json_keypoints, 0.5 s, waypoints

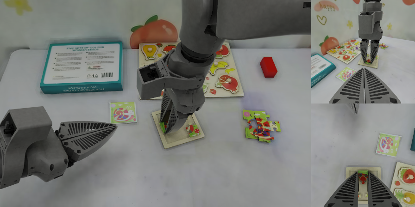R 554 -13 22, -6 13 -99, 96 27 -2, 27. L 503 115 99, 47 -74 -48, -84 -54 0, 0. Camera 256 45 584, 54 -5 -84, -4 -100 3
{"right": {"points": [560.9, -29.3, 141.0, 531.6, -19.5, 22.7, 576.3, -6.8, 21.9]}, "left": {"points": [446.0, 203.4, 156.3, 494.5, 109.6, 98.6, 511.3, 120.4, 98.6]}}

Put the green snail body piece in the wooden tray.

{"right": {"points": [561.2, -30.5, 141.6, 524.7, -21.9, 23.5, 583.9, -5.1, 22.5]}, "left": {"points": [446.0, 203.2, 156.5, 494.6, 109.5, 98.6, 511.4, 120.3, 98.7]}}
